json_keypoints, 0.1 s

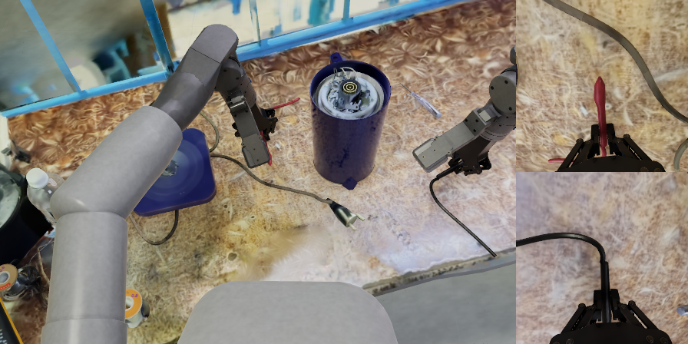R 556 -262 24, 11 13 -99, 82 55 17, 11. L 620 114 19, 13 -18 -97, -29 93 -21, 10. Camera -4 -9 845, 54 13 -83, 9 -99 -9
{"right": {"points": [542.6, -277.9, 142.6, 543.0, -270.4, 21.9, 568.5, -253.4, 27.0]}, "left": {"points": [604.6, 135.4, 135.9, 615.7, 127.4, 15.7, 624.4, 99.7, 22.1]}}

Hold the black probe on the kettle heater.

{"right": {"points": [543.9, -275.8, 144.4, 549.7, -263.9, 24.7, 566.0, -252.9, 28.3]}, "left": {"points": [607.1, 133.8, 137.7, 621.0, 120.0, 18.9, 626.9, 101.5, 23.4]}}
